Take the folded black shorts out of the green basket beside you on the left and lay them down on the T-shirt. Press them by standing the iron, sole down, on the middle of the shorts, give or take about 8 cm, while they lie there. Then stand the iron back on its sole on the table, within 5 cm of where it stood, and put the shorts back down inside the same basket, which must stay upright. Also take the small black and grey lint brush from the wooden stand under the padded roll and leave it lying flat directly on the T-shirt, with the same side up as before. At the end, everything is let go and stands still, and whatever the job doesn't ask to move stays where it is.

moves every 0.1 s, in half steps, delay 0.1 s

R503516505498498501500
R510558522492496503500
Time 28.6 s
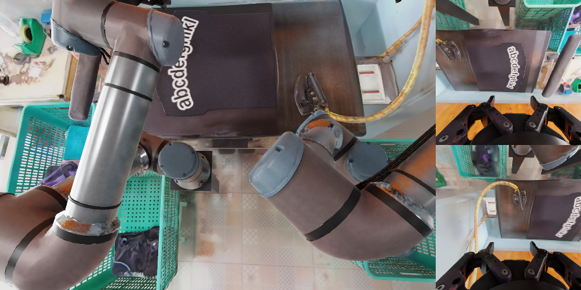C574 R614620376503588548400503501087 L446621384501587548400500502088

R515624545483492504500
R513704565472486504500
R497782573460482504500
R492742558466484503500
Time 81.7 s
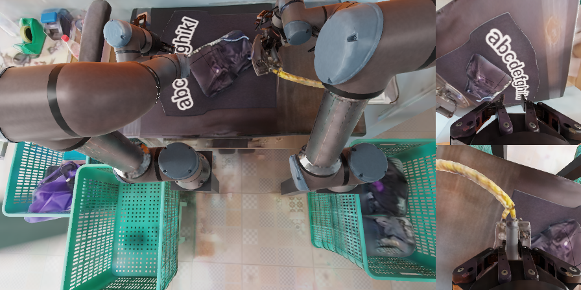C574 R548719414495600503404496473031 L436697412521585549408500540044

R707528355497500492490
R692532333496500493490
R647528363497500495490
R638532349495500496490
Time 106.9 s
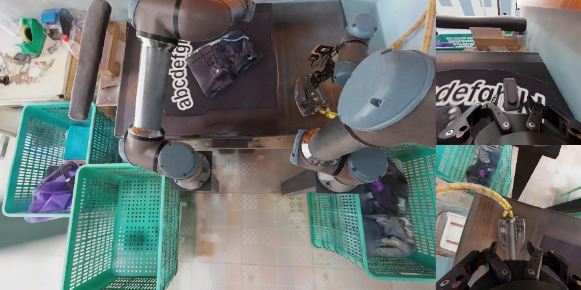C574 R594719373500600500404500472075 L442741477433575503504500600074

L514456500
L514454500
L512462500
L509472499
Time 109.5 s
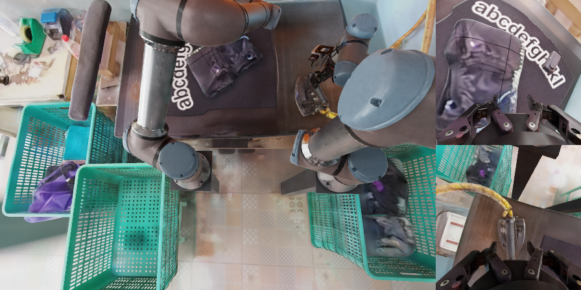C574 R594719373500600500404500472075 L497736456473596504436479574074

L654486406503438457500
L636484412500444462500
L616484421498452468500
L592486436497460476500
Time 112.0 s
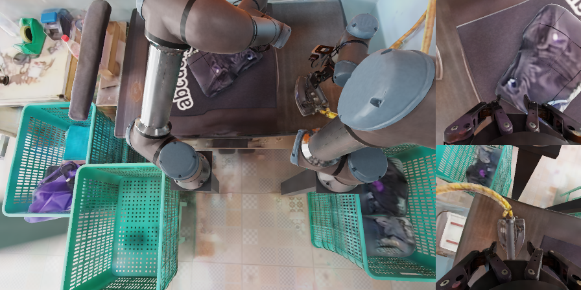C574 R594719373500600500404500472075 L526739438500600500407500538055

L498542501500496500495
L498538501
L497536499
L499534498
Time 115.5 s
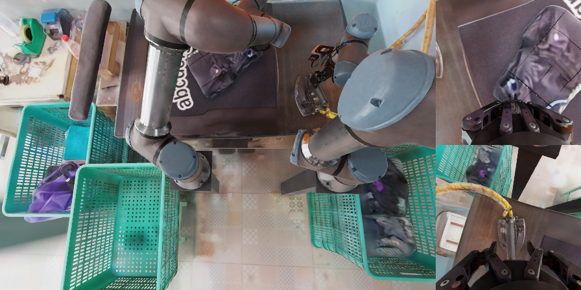C574 R594719373500600500404500472075 L526738438500600499407500536009

L504486502
L504490502
L504494502
hold
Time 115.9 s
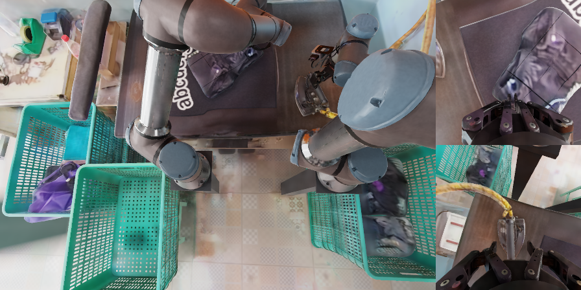C574 R594719373500600500404500472075 L526736438500600500407500536009

hold
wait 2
L488490500
L461452502
L418396498500496500491
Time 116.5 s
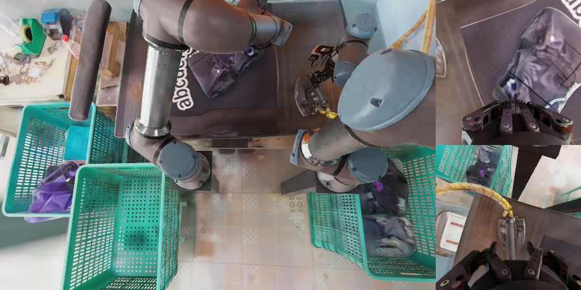C574 R594719373500600500404500472075 L526735439500600500407500536010

L363334491
L311278472498492501491
L337314472498494501491
L306288446498494501491
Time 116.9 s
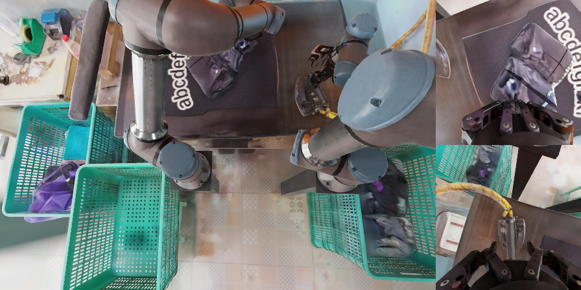C574 R594719373500600500404500472075 L513718438500600500406500535010

L354346454
L321318425500494500491
L362364437
L327334405500494500491
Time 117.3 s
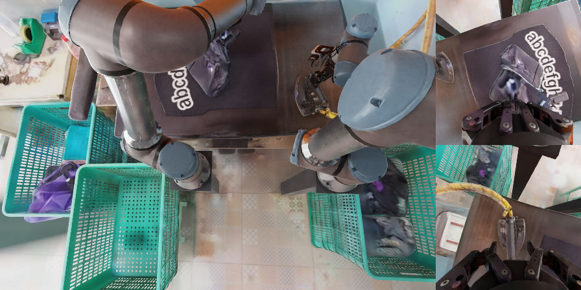C574 R594719373500600500404500472075 L493696432500600500405500533010

L305320371500494500491
L340354389
L331350364498494501491
L340364355
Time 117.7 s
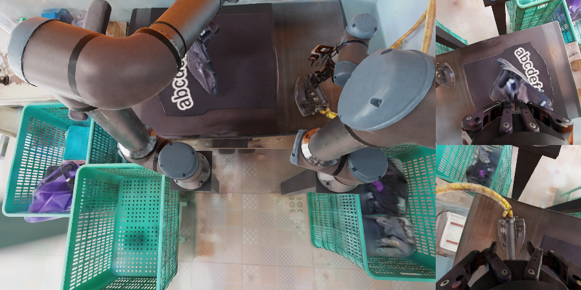C574 R594719373500600500404500472075 L473676420501600500405501530010

L354380354498494501491
L381406374
L419438412
L451466446
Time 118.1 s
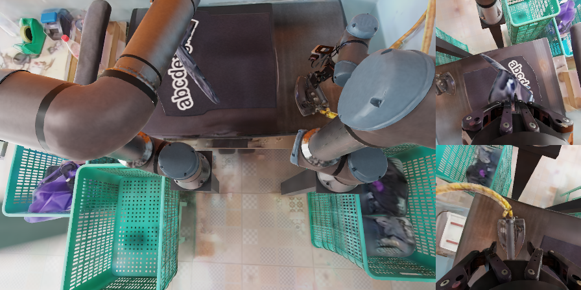C574 R594719373500600500404500472075 L456661405500600500404500528010

L473484470
L486494485
L492498491
L494502494
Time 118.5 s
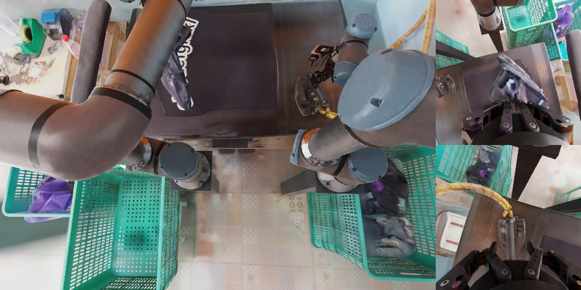C574 R594719373500600500404500472075 L452658400500600500404500528010

L496502498
hold
hold
hold
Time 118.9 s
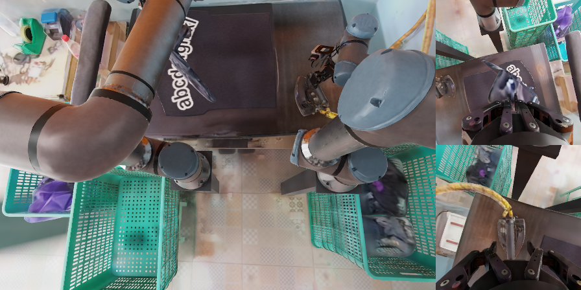C574 R594719373500600500404500472075 L451658399500600500404500528010

L494500499501498502491
L480498494501490502491
L453496485502476503491
L419492474503460505491
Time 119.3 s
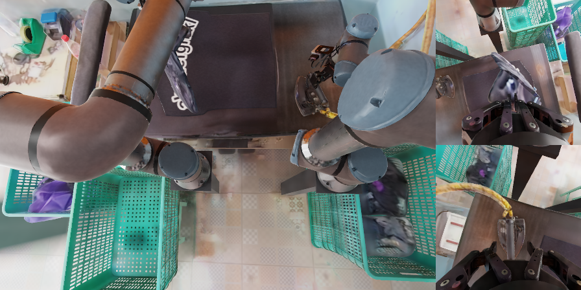C574 R594719373500600500404500472075 L450658399500600500404500526010

L385488458504442507491
L353486438505426508491
L325484417508410512491
L303482394509394513491
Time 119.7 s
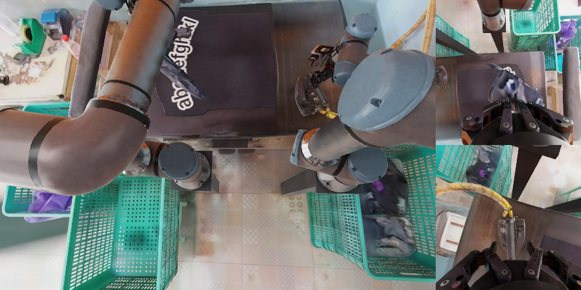C574 R594719373500600500404500472075 L438657394497600501400497505010

L290480369510380515491
L281480341511370517491
L333484370509396513491
L333484348510390515491
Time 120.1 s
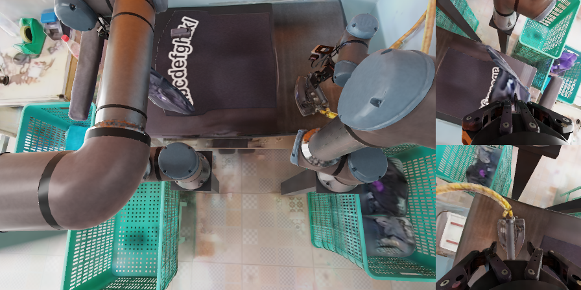C574 R594719373500600500404500472075 L413654380490600501409492459010

L337486324511382517491
L331486290513366520491
L369488325511392517491
L377490301512384519491
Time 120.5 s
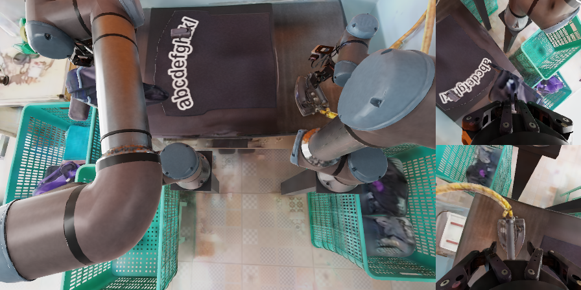C574 R594719373500600500404500472075 L393653360483599499439489421010

L388490282513376520491
L395490249515362524491
L424492297513388520491
L438494281514384522491
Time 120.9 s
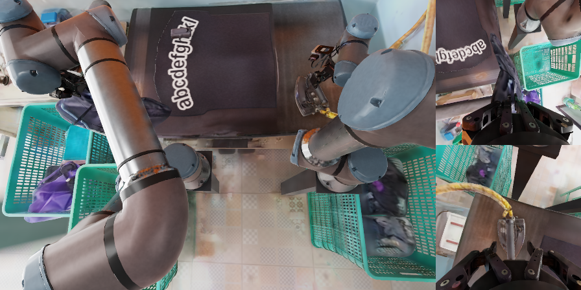C574 R594719373500600500404500472075 L378652335477597494486491401010

L455496272513380525491
L470496250513370527491
L489498239514364529491
L499498299511394524491
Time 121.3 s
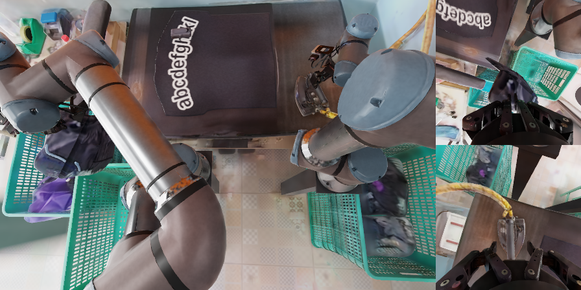C574 R594719373500600500404500472075 L372651307472595486536497407009

L515500305511396524491
L526500315509400525491
L537502314509398525491
L545502319507400526491
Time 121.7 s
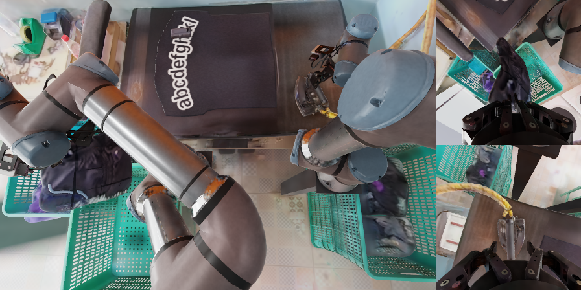C574 R594719373500600500404500472075 L372651282471593477574506433009

L551502336506408525491
L551502360505420523491
L545502388505436518491
L535502421503454515491
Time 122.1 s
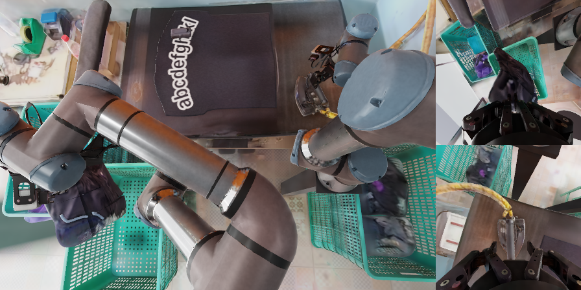C574 R594719373500600500404500472075 L378651262472591468592516466009

L522502450501470509491
L513500472502484506491
L507500486501492502491
L503498493
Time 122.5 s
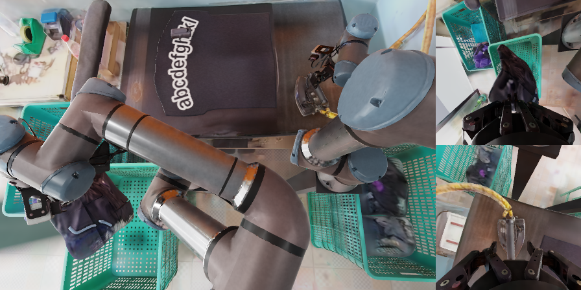C574 R594719373500600500404500472075 L381652255473590465596521480010

hold
hold
hold
hold
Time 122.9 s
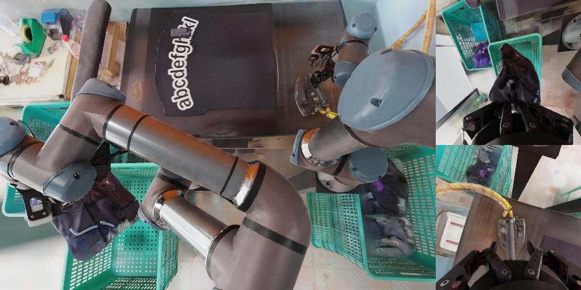C574 R594719373500600500404500472075 L382652254474590465596521481010

hold
L493504504501498502491
L479520516501494502491
L458546532503488501491
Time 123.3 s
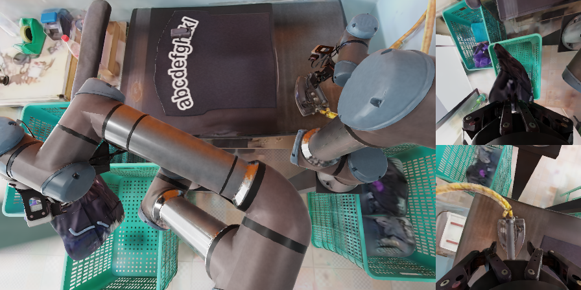C574 R594719373500600500404500472075 L381651254473590465596521481010

L436580548503480498491
L417618567503474498491
L404656581505466497491
L402692592505458497491
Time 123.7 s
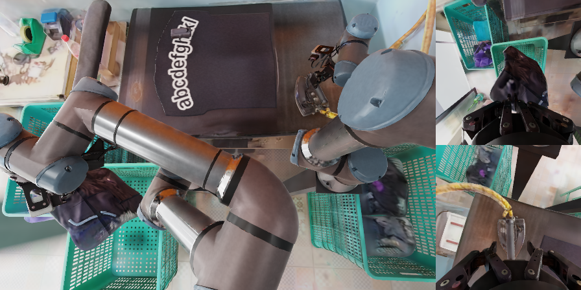C574 R594719373500600500404500472075 L374659259476590465597521489010

L411726595502452496491
L438684573502462496491
L453704568501460497491
L473720562499456498491
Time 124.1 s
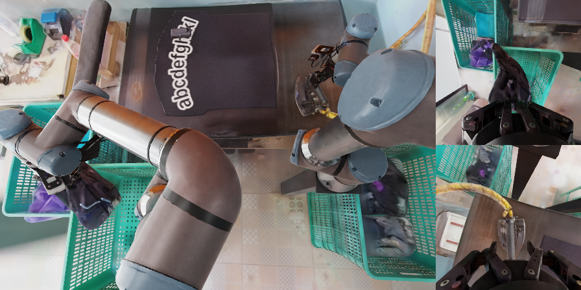C574 R594719373500600500404500472075 L363682270484591463598520506010

L492746558497450499491
L503700541497460499491
L522706531494458499491
L541706519494458499491
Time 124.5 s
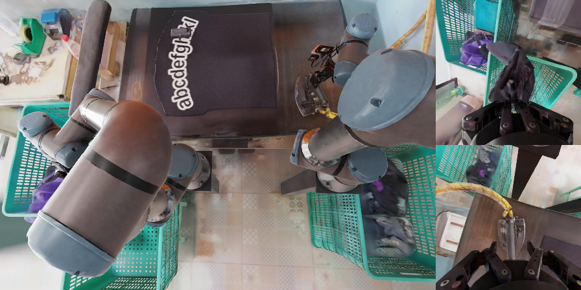C574 R594719373500600500404500472075 L360708277491591460595519524010

L559712510493454500491
L574708500491454501491
L583690492491456501491
L583660485489462502491
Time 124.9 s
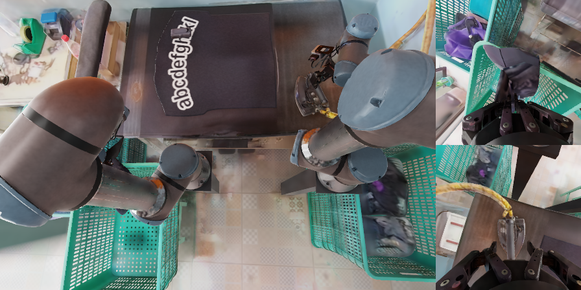C574 R594719373500600500404500472075 L365733279499590457589520540009

L575626480491468501491
L560588483491476501491
L542556487496484500491
L525530491496492500491
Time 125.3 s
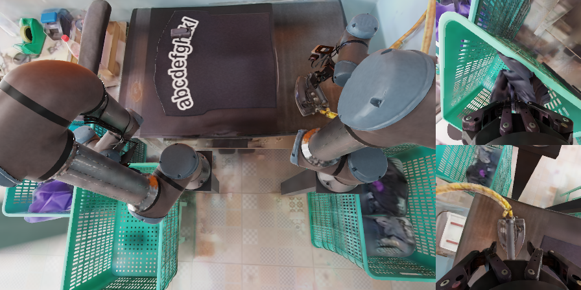C574 R594719373500600500404500472075 L374749277505589454583523552009

L516516495
L508508497
L506504498
L503502498
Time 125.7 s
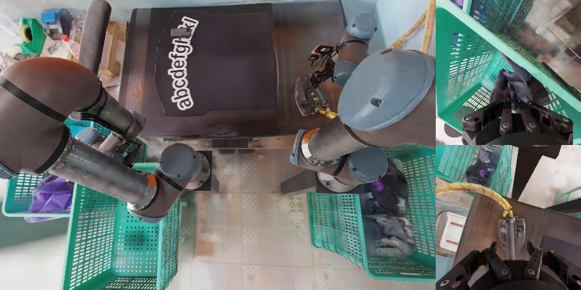C574 R594719373500600500404500472075 L376752276506588453581523554009

hold
hold
L496502491
L484514468503500501491
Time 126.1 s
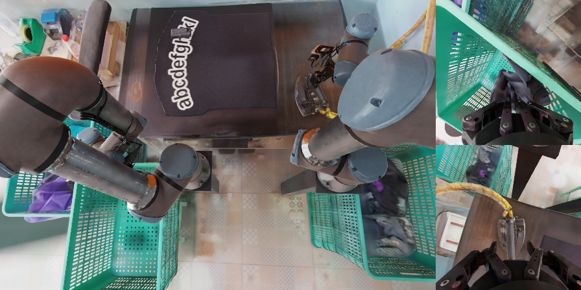C574 R594719373500600500404500472075 L376753276506588453581524553009

L467530431
L452548385506500501491
L447564339
L454576299
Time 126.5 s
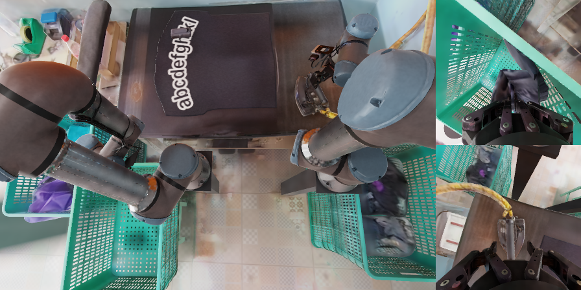C574 R594719373500600500404500472075 L373756269506588454581523554009

L472580271
L493578264498500501491
L514570282497500499491
L523554328
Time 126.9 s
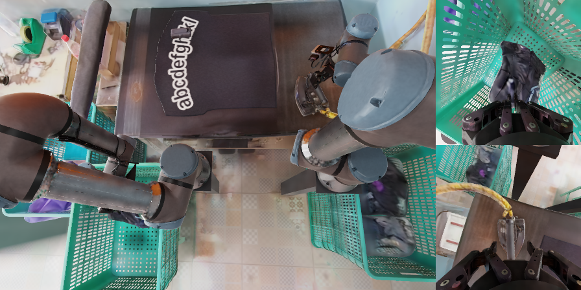C574 R594719373500600500404500472075 L369765244505589455581523554009

L520536383
L515522431
L508512464
L503506482
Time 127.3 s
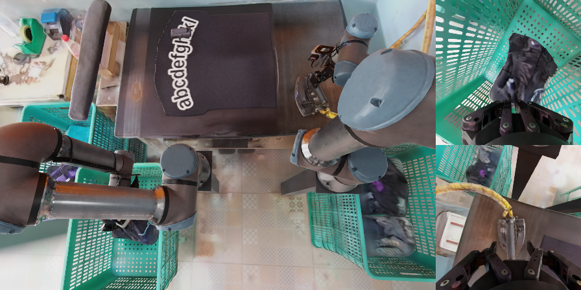C574 R594719373500600500404500472075 L371770228505588454581523553009

L501502490
L500500496
hold
hold
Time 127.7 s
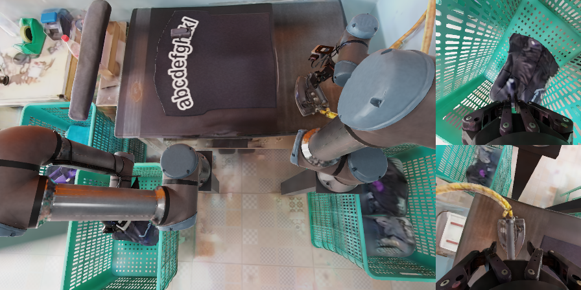C574 R594719373500600500404500472075 L372771226505588454581523553009

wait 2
L493510493
L473536470
L450578433502498503491
L432626387503498505491
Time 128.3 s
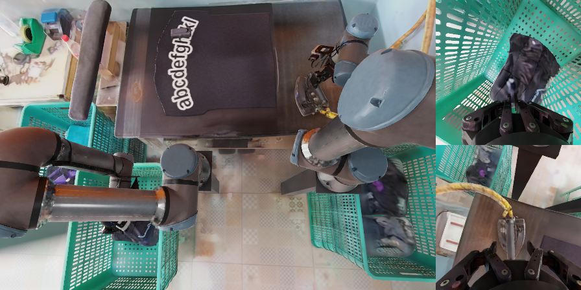C574 R594719373500600500404500472075 L370772225505588454581523554009

L428674340503498508491
L445648362502500506491
L462672334500500507491
L489686317500500507491
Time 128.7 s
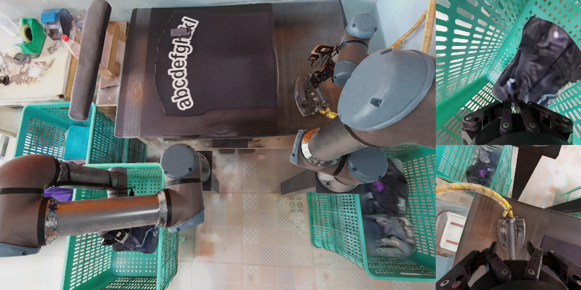C574 R594719373500600500404500472075 L362788210504589455580524554009

L499650351499500506491
L521658344497500507491
L535646359496500505491
L539624382
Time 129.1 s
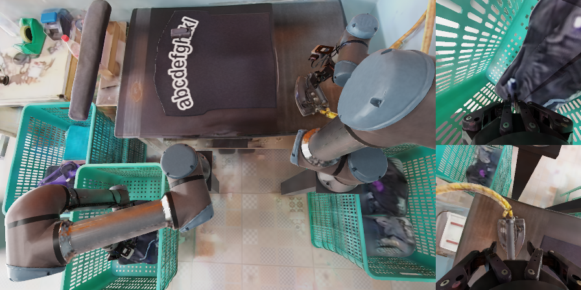C574 R594719373500600500404500472075 L361808191501589454580527554009

L531590416
L521556448
L513530472
L507514488
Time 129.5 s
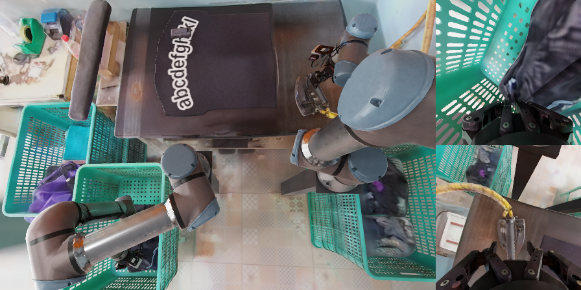C574 R594719373500600500404500472075 L365820179500588453579528554009

L504508495
hold
hold
hold
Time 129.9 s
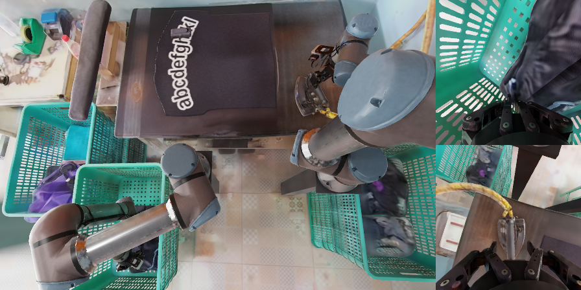C574 R594719373500600500404500472075 L365821178500588453579529554009

hold
L499498503
hold
hold
